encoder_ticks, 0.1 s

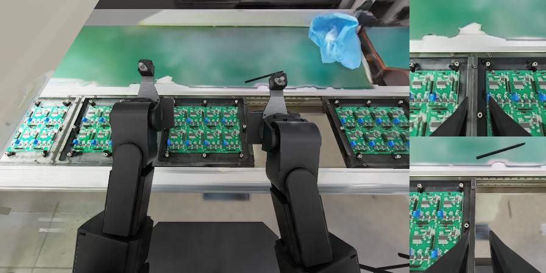R joints 0 -4 21 -124 15 -15 82, 480 -112 59, 71 0 -71, -1 -100 -1, 25. L joints 5 1 -13 119 -8 10 -81, 520 143 57, 70 1 -71, 0 -100 -1, 25. Torso joints 120. Base. Camera 220 24 431, 50 0 -86, 0 -100 0
2047,2008,2281,637,2216,1872,2977,25,2110,2063,1898,3404,1955,2167,1128,25,120,0,0,2048

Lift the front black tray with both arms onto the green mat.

2059,2007,2287,649,2227,1868,2973,25,2116,2069,1898,3372,1955,2169,1131,24,120,0,0,2048
